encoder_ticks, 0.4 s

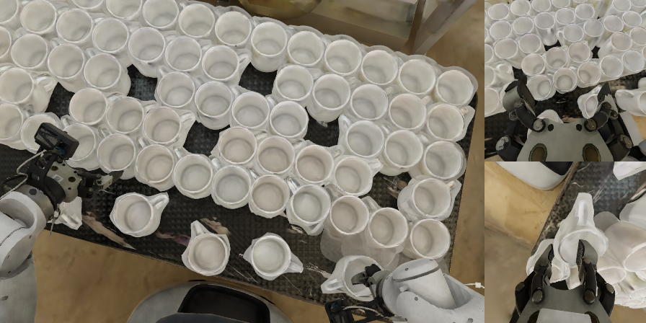R joints 35 -22 -60 -128 -64 -49 28, 238 -258 94, -7 12 -99, 82 57 1, 45. L joints 109 -81 -122 -132 51 -31 -60, 353 338 198, 78 -24 -58, -28 -96 3, 121. Camera 236 8 1144, 18 5 -98, 26 -97 0
2448,1797,1361,593,1322,1495,2367,45,3291,1125,661,544,2626,1700,1365,121

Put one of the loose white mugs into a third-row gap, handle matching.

2473,1746,1301,605,1316,1548,2334,44,3291,1125,661,544,2626,1700,1365,121
